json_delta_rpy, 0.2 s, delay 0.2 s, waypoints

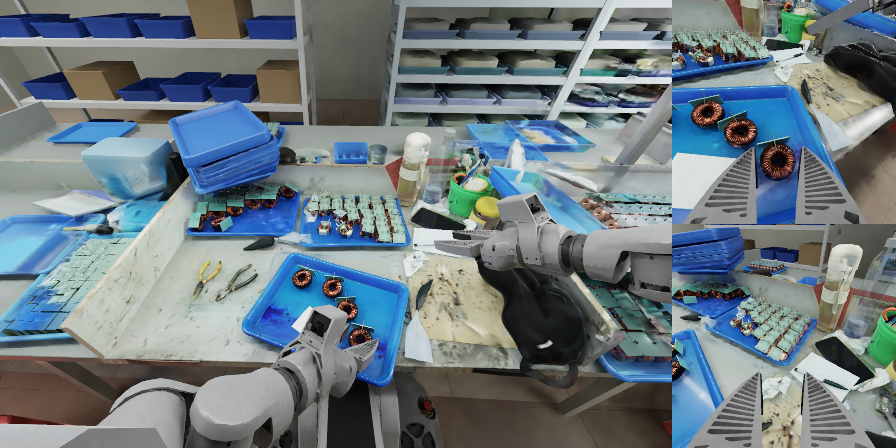R 351 -234 134, 69 42 -58, 52 -85 0, 53. L 160 -18 38, 61 -46 -65, -53 -84 11, 58. Base. Camera -108 27 580, 75 1 -66, 1 -100 0

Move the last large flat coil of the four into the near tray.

{"right": {"position": {"x": 0.3, "y": -0.2, "z": -0.2}, "rotation": {"roll": 0.1, "pitch": -0.3, "yaw": 0.4}, "grip": 0.45}, "left": {"position": {"x": -0.4, "y": 6.1, "z": 52.4}, "rotation": {"roll": 0.1, "pitch": -0.4, "yaw": 0.2}, "grip": 0.50}, "base": {"forward": -0.7, "left": 0.6, "turn_left": 0.0}}
